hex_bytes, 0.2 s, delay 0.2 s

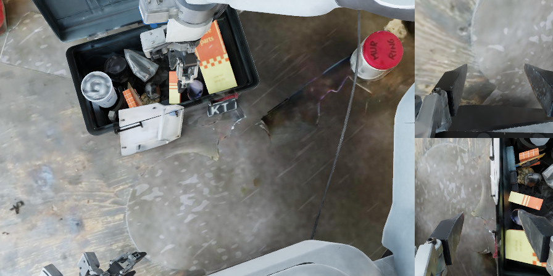R -63 1043 293, -18 93 -32, -29 27 92, 59. L -163 1271 -94, 47 84 27, 46 -50 73, 60. Camera 1358, 0 99 16, 100 0 0

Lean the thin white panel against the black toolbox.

done
